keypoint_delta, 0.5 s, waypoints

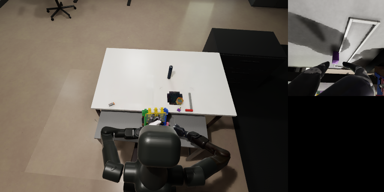R 292 1327 490, 0 77 64, -100 2 -2, 27, tips -10 86 173, -11 132 186, -17 88 124, -37 96 123, -56 103 119. L 109 1165 542, 13 1 99, 99 9 -13, 28, tips -10 95 165, -12 149 169, 6 108 114, 22 106 114, 43 109 112. Camera 1281, 1 85 53, 100 -1 0

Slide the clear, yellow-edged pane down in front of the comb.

R500500500504500500495500500t500501500i500499500r500500500 L502512490468502504523507497t500500500i500500500
